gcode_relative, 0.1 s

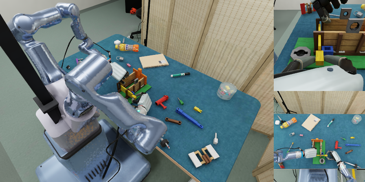R 310 -86 55, -1 94 -35, 100 1 0, 15, tips -6 77 132, -4 117 138, -12 86 85, -30 85 81, -49 91 78. L 341 55 74, 34 -2 -94, -2 -100 2, 7, tips -8 78 131, -6 112 138, 5 86 86, 23 87 81, 41 93 79. Camera -130 -521 780, 49 47 -73, 68 -73 0

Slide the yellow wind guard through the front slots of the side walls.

T1 G91 G1 X0.2 Y2.9 Z0.0 A0.0 B0.0 C0.0 S0.0
T2 G91 G1 X0.0 Y0.0 Z0.0 A0.0 B0.0 C0.0 S0.0
